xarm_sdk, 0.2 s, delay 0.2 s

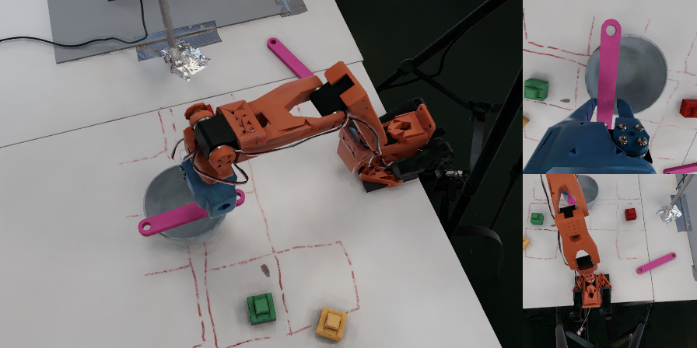R 244 37 96, 11 -2 -99, 14 -99 3, 21. Camera 256 298 659, -13 -44 -89, -96 29 0
arm.set_servo_cartesian([243.8, 37.4, 95.5, 178.1, -6.0, 8.4])
arm.set_gripper_position(156)

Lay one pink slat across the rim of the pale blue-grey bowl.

arm.set_servo_cartesian([244.4, 34.2, 86.6, 178.0, -5.2, 8.2])
arm.set_gripper_position(121)
